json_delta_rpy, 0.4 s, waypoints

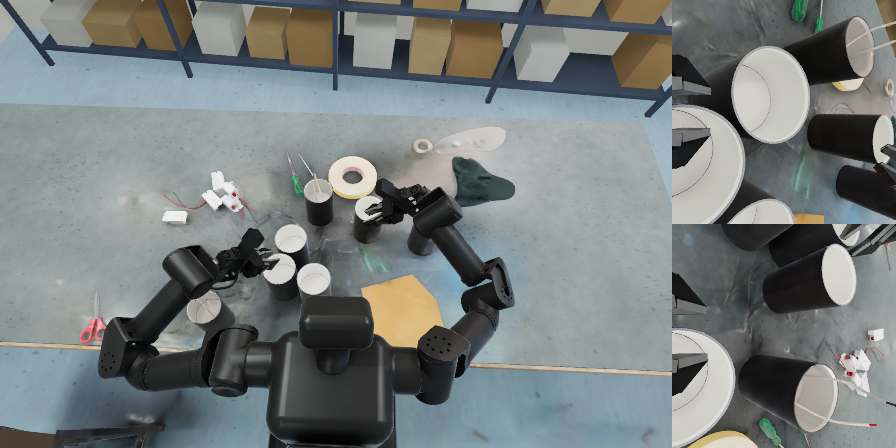R 502 -94 185, 6 71 -71, 100 -7 0, 33. L 353 214 161, 46 -54 -70, -76 -65 -1, 28. Camera -139 -14 1281, 49 2 -87, 5 -100 0

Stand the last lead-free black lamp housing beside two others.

{"right": {"position": {"x": -0.2, "y": 1.9, "z": -28.2}, "rotation": {"roll": 0.0, "pitch": 0.4, "yaw": 0.0}, "grip": 0.26}, "left": {"position": {"x": -3.2, "y": 0.6, "z": 35.1}, "rotation": {"roll": -0.2, "pitch": 0.3, "yaw": -0.1}}}
